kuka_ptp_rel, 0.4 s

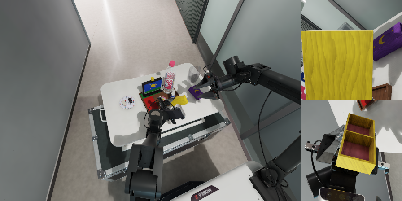R joints 2 105 90 -45 -56 49, 422 -145 203, 23 84 -49, -40 -38 -83, 59. L joints -30 126 68 54 32 51, 459 -56 118, 48 -87 -6, -61 -29 -74, 44. Camera 142 209 709, 52 -20 -83, -37 -93 0

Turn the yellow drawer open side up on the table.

R: PTP_REL {A1 0.04, A2 -0.29, A3 -0.12, A4 0.16, A5 0.05, A6 0.08}
R: GRIP(59.6)
L: PTP_REL {A1 0.28, A2 6.36, A3 4.48, A4 11.24, A5 3.86, A6 -0.98}
L: GRIP(0.0)
